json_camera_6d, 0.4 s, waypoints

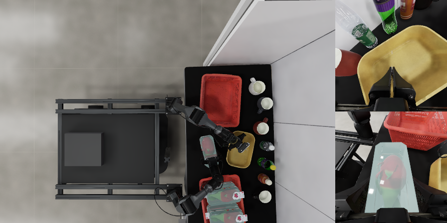R 274 263 1917, -13 -71 69, 98 -20 -1, 85. L 486 220 1935, 55 32 78, -67 72 18, 0. Camera 2011, -2 -1 -100
{"right": {"position": [0.274, 0.263, 1.917], "rotation": [-0.144, -0.677, -0.721, 0.980, -0.196, -0.012], "gripper": 0.085}, "left": {"position": [0.486, 0.220, 1.935], "rotation": [0.499, 0.621, -0.605, -0.673, 0.717, 0.180], "gripper": 0.000}}

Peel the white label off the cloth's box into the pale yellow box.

{"right": {"position": [0.272, 0.262, 1.918], "rotation": [-0.139, -0.684, -0.716, 0.980, -0.198, -0.002], "gripper": 0.074}, "left": {"position": [0.494, 0.222, 1.921], "rotation": [0.492, 0.596, -0.634, -0.661, 0.730, 0.174], "gripper": 0.000}}
